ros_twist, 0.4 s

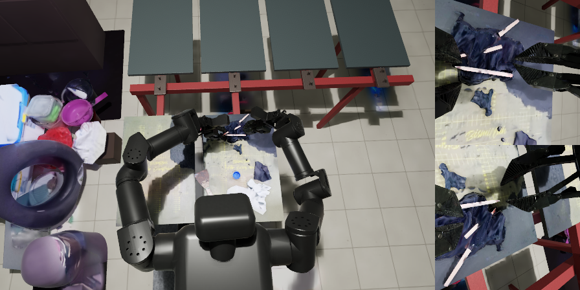R 545 -156 97, 15 58 -80, 97 -26 0, 9. L 521 -51 87, 8 -54 -84, -100 -8 -4, 29. Camera 63 14 1337, 31 -2 -95, -4 -100 1

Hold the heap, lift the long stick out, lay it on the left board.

right_twist: {linear: {x: 0.014, y: -0.017, z: -0.007}, angular: {x: 0.00, y: 0.00, z: 0.06}}
right_gripper: {position: 0.009}
left_twist: {linear: {x: 0.009, y: -0.023, z: -0.003}, angular: {x: 0.05, y: -0.01, z: -0.17}}
left_gripper: {position: 0.022}
